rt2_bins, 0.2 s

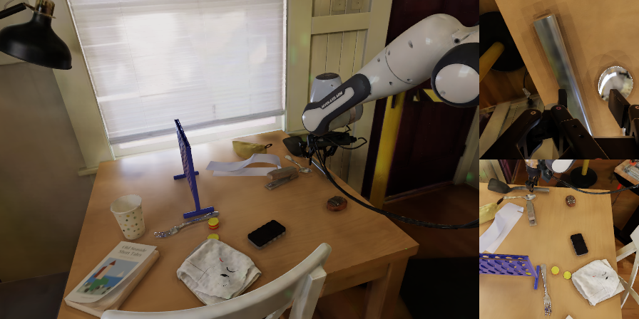R 627 -463 50, 8 -18 -98, 90 44 -1, 48. Camera 418 521 595, 43 -77 -47, -89 -45 -7

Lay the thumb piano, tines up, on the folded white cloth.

0 121 141 128 131 129 112 100
